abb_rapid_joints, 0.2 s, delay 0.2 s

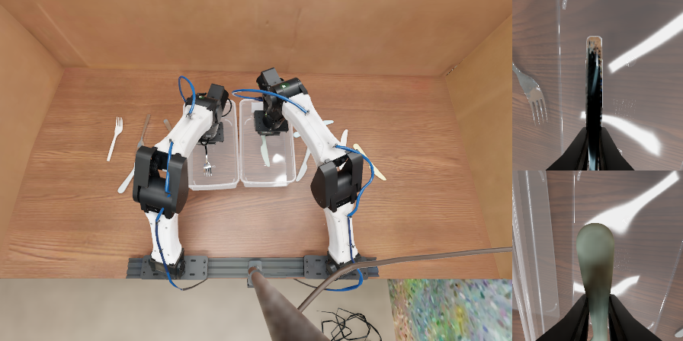R joints 26 132 124 -75 -10 20, 420 -20 125, 4 21 -98, 10 -97 -20, 16. L joints -15 122 96 -62 -13 -21, 410 177 76, 10 20 -97, 12 -97 -19, 9. Camera 26 37 899, 32 -4 -95, 0 -100 4
T_ROB_R: MoveAbsJ [26.3,131.8,123.9,-74.8,-10.0,20.2], vmax, fine, tool0;
T_ROB_R: g_MoveTo 16.4;
T_ROB_L: MoveAbsJ [-14.9,122.1,95.7,-61.6,-12.7,-21.0], vmax, fine, tool0;
T_ROB_L: g_MoveTo 8.9;

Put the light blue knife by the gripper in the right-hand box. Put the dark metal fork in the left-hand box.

T_ROB_R: MoveAbsJ [27.4,135.8,115.2,-64.7,-12.0,24.5], vmax, fine, tool0;
T_ROB_R: g_MoveTo 0.0;
T_ROB_L: MoveAbsJ [-15.3,125.5,92.3,-56.1,-15.0,-21.8], vmax, fine, tool0;
T_ROB_L: g_MoveTo 0.0;
